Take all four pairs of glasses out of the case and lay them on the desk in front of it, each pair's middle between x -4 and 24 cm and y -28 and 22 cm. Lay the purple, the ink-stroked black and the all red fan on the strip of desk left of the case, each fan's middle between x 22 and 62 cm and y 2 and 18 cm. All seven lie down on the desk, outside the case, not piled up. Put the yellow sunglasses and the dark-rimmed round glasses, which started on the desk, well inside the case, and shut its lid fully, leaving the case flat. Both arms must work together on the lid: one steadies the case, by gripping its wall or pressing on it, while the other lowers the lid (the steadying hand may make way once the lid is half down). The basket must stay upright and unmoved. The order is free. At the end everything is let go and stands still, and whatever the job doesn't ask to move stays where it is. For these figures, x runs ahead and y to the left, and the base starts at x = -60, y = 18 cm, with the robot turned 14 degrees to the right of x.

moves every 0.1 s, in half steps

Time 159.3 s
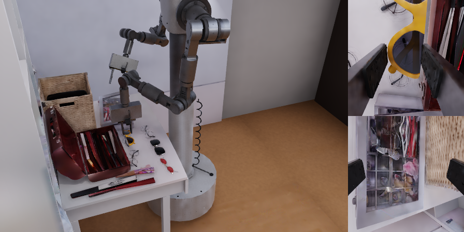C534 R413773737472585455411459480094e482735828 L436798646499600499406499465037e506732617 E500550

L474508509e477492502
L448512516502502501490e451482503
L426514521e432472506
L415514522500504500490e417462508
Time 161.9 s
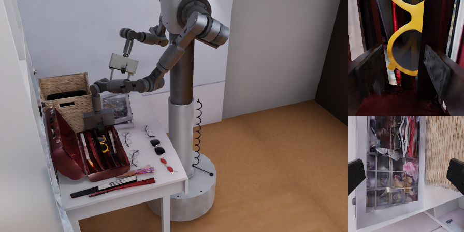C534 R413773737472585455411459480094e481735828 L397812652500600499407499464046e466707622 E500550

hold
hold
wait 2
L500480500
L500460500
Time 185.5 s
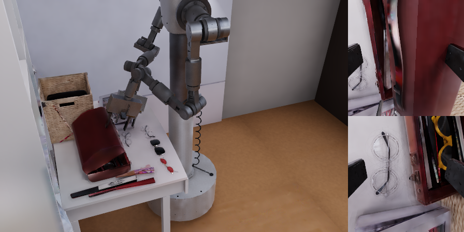C534 R429797666471585455410459482090e468732778 L423777630461591485415458468095e518736609 E500550

R520488516e503506518 L517522507
R519488516e501506517 L517522505e531506515
R519488516 L517522505e533506517
R520488516 L517522507
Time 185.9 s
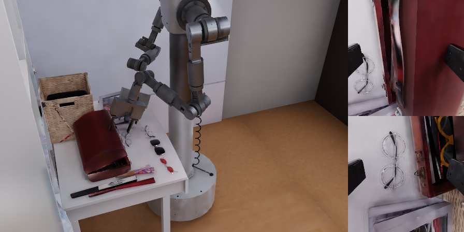C534 R434794669471584455411459482093e469733782 L427782631461591485415459469095e524737611 E500550

R512492508 L509514505
R507496504 L507514504
R509494507 L510520503
R509494507 L513526504
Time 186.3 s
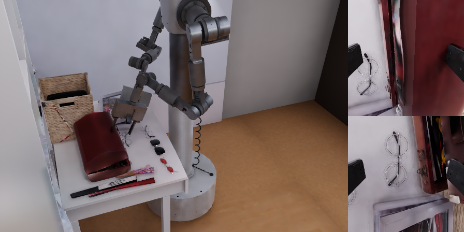C534 R436793671471584455410459482093e471734784 L429786633461591486415459468095e527737612 E500550

R508494508 L513526504e527504514
R510494507 L511526505e527504516
R510494507 L511524505
R509494507 L513524504
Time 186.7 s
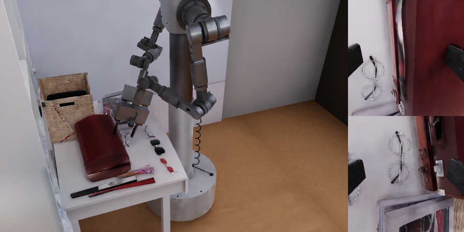C534 R438791673471584455410459482093e472734785 L432792634461591486415459468095e531738614 E500550

R505496505 L508516502
R507468504 L497458503
R509438507 L490404506
R505460505 L491436504
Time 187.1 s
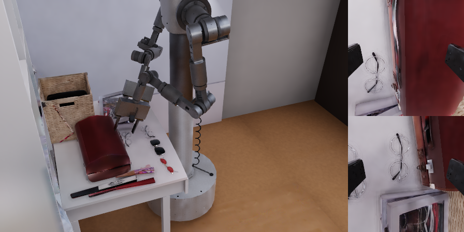C534 R440784674471585455410460482093e472734785 L432783634462591485415459468095e530738615 E500550

R502490501 L496484501
hold
hold
hold
hold
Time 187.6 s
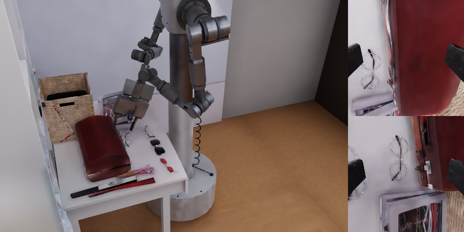C534 R440783674471584455410459482093e473734785 L431781635461591485415458468095e528738616 E500550

hold
hold
hold
hold
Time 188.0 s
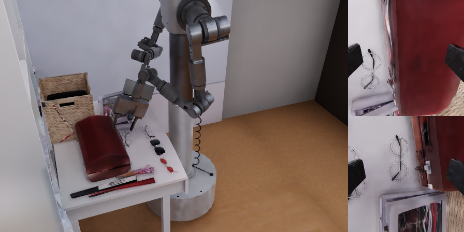C534 R440783674471584455410459482093e473734785 L431781635461591485415458468095e528738616 E500550

hold
hold
hold
hold
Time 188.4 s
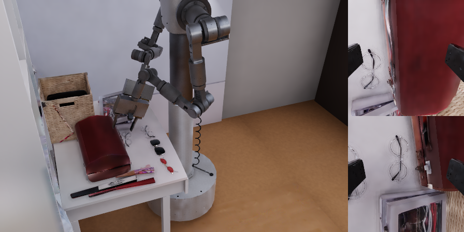C534 R440783674471584455410459482093e473734785 L431781635461591485415458468095e528738616 E500550

hold
hold
hold
hold
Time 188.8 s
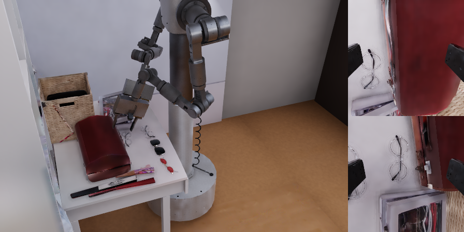C534 R440783674471584455410459482093e473734785 L431781635461591485415458468095e528738616 E500550

done
